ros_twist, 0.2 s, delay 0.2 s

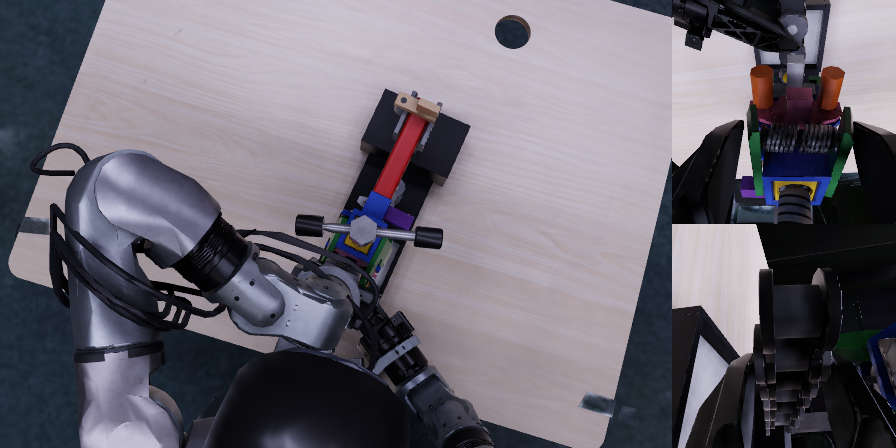R 207 29 77, 58 81 -8, 17 -3 98, 32. L 198 36 205, 30 -3 -95, 13 99 1, 55. Camera 112 11 1082, 16 5 -99, 32 -95 0

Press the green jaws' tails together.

right_twist: {linear: {x: 0.001, y: 0.003, z: 0.032}, angular: {x: -0.05, y: -0.26, z: 0.01}}
right_gripper: {position: 0.000}
left_twist: {linear: {x: 0.000, y: 0.000, z: 0.000}, angular: {x: 0.00, y: 0.00, z: 0.00}}
left_gripper: {position: 0.051}
